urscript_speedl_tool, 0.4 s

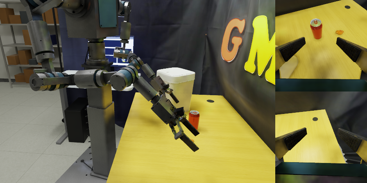R 220 413 583, 70 67 -24, -31 -2 -95, 92. L 233 478 1049, 61 72 -34, -49 0 -87, 93. Base. Camera 620, 0 34 94, 100 0 0

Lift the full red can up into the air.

speedl(in_tool([0.000, 0.000, 0.000, 0.00, 0.00, 0.00]), a=5) # right
rq_move(3) # right
speedl(in_tool([0.000, 0.000, 0.000, 0.00, 0.00, 0.00]), a=5) # left
rq_move(2) # left
set_base([0.044, 0.021, -0.026])
